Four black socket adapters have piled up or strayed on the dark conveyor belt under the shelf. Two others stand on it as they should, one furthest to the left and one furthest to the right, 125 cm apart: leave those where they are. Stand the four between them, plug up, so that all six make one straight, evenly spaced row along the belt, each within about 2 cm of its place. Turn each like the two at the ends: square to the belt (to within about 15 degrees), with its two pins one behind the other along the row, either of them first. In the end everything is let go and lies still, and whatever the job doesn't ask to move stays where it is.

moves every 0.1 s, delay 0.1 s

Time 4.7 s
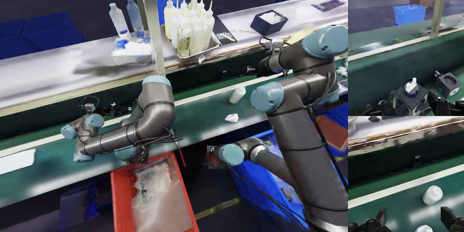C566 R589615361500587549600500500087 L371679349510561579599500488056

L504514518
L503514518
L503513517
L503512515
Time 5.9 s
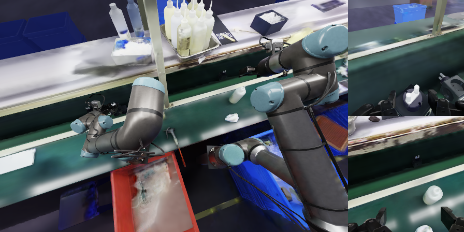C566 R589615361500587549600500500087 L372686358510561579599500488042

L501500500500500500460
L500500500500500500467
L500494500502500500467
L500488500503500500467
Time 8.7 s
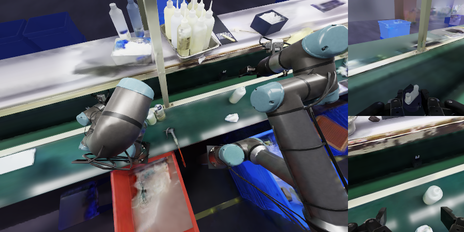C566 R589615361500587549600500500087 L388682377530548583595494470033

L601515548506522486490
L602514538505521487490
L596513528504519488490
L584511519503516489490
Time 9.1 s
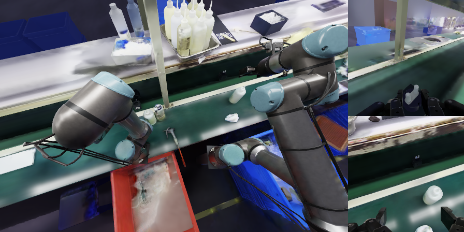C566 R589615361500587549600500500087 L411685389549539578587486453033

L565509511502512492490
L543506506501508494490
L526504503500505497490
L514503501500503498490
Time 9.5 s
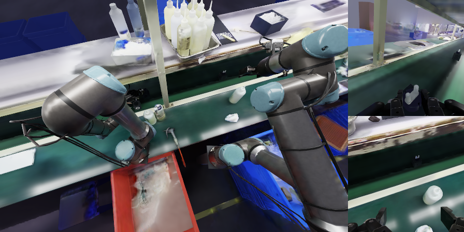C566 R589615361500587549600500500087 L425687392558534574581482444033

L507502500
L503501500
hold
hold
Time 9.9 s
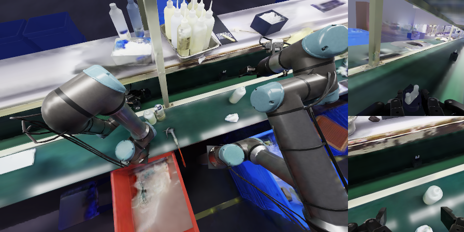C566 R589615361500587549600500500087 L427687392559534573580481443033

hold
hold
L503505500497500503490
L506510501495500506490
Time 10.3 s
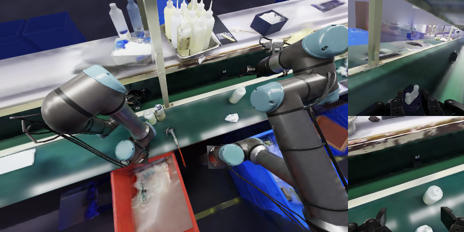C566 R589615361500587549600500500087 L427687392560534573580481443033

L509515502492500510490
L510518503491499513490
L509518506490496517490
L507518509490493521490
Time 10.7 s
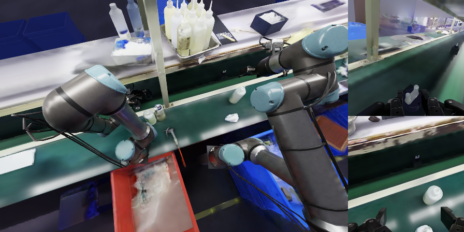C566 R589615361500587549600500500087 L430691393557544570581484444033

L503516513491490522490
L500514516493487522490
L498515513496489517490
L498516510498491512490
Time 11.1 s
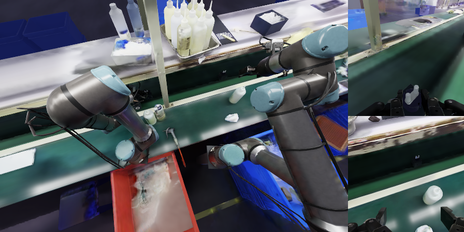C566 R589615361500587549600500500087 L431695396542558570587495451033

L498515506499494507490
L498513504500497504490
L499510502500498502523
L499507501500499501523
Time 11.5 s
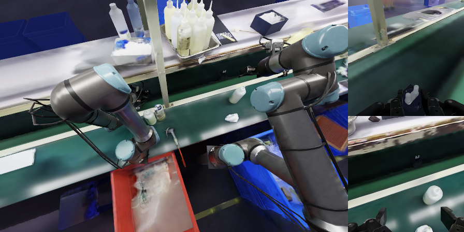C566 R589615361500587549600500500087 L430699397536561571589500455033

L499504500500499500523
L499502500500499500523
L497497495500500500519
L495493491
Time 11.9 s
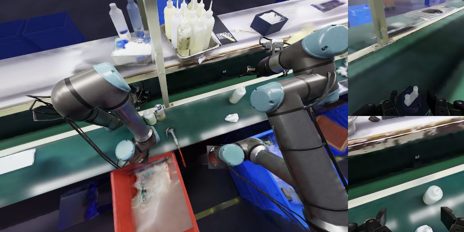C566 R589615361500587549600500500087 L430699397535561571590500456056

L493489487
L492486485
L491485484
L491485483
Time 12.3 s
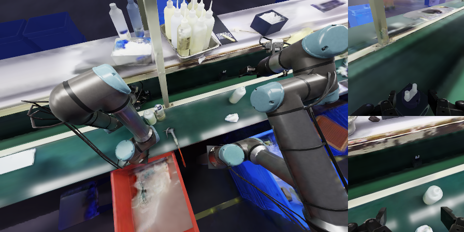C566 R589615361500587549600500500087 L429697394535561571590500455056

L491485483
L491485483500499500524
L491484482500499500524
L491484482500499500524
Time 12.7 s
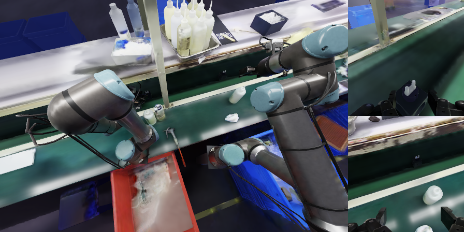C566 R589615361500587549600500500087 L427694390535561571590500456056

L492486484500500500524
L494490489500500500511
L496494493
L498496496
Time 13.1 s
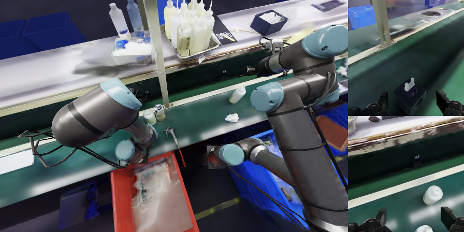C566 R589615361500587549600500500087 L425691387535561571590500456080

L499498498
hold
hold
hold
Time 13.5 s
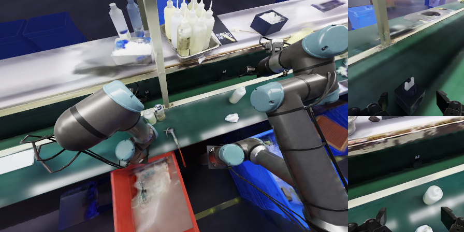C566 R589615361500587549600500500087 L425690386535561571590500456080

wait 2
L499502499499499500500
L498506496495496500500
L496512490490491500500
L493518484484484500500
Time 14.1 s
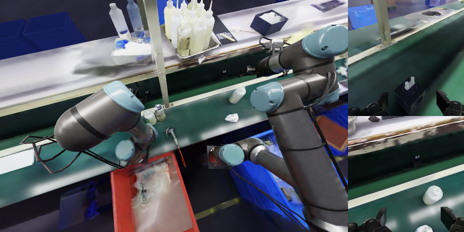C566 R589615361500587549600500500087 L424691386534562570591499457080

L489522477480477500500
L484524470477471501500
L478523464476465502500
L473520460477462503500
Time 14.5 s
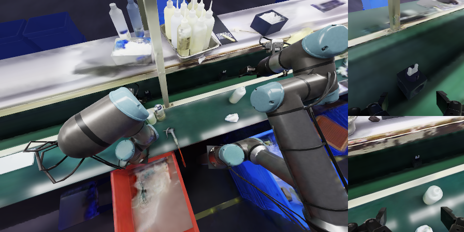C566 R589615361500587549600500500087 L422696380521574564597493476080

L470515458480459504500
L469509459483460505500
L470504462487462506500
L473500467491467506500
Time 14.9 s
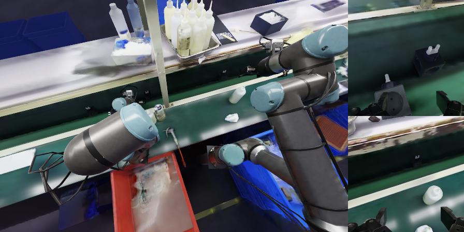C566 R589615361500587549600500500087 L415700370499584554599495510080

L479498475494475505500
L486498483497484503500
L492499490498491502500
L496499495499495501500
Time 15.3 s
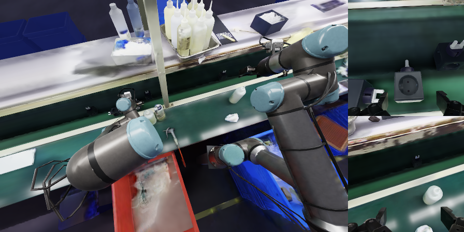C566 R589615361500587549600500500087 L410699364485586548596500530080

L498500497
hold
hold
hold
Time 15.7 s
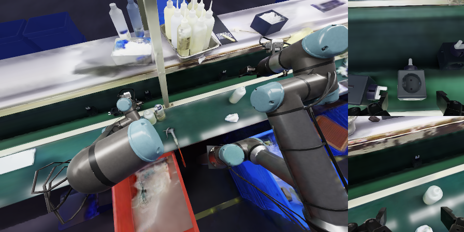C566 R589615361500587549600500500087 L409699364484587547595500532080

hold
hold
L500505503500500500492
L499510506500501500492
L498515509500501500492
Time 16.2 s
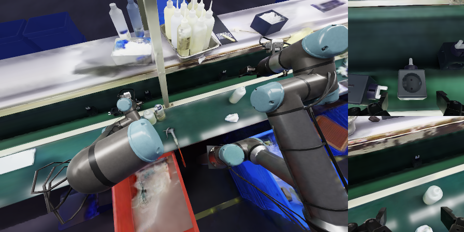C566 R589615361500587549600500500087 L409700364484587547595500532080

L497519511
L497521512
L497521512
L497519511
